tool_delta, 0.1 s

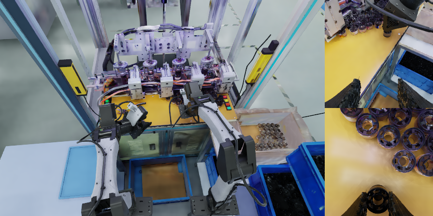R 122 770 504, -12 90 42, 96 0 26, 23. L -66 677 399, 72 47 52, 59 -1 -81, 39. Camera 1015, 0 82 57, 100 0 0

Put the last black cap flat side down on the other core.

R495500503500499500495 L500500500500500500499
